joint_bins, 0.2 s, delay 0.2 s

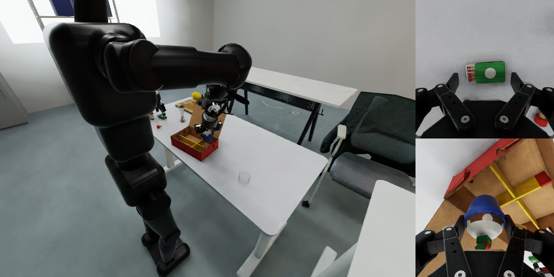R joints 81 -11 -29 77 -82 18 -3, 375 -33 100, 24 39 -89, -88 48 -3, 60. L joints -61 38 36 -41 -124 29 13, 366 467 35, 19 1 -98, 4 -100 0, 86. Camera -128 -590 602, 55 60 -58, 74 -67 1

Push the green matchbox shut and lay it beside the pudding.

124 131 127 123 127 126 129 56 130 125 128 136 129 131 133 136
